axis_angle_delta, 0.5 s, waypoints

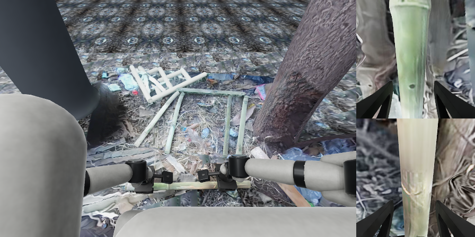R 386 -129 14, 1 0 -100, 100 3 1, 50. L 379 187 16, 6 0 -100, -100 -2 -6, 50. Base. Camera 65 59 749, 70 0 -72, 0 -100 0

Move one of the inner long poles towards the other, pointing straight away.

right position: 0.0 0.2 0.1; rotation: 0.97 0.06 0.22 0.3; gripper: 5.4
left position: -0.1 0.2 0.0; gripper: 5.4
base: 0.0 0.0 0.0
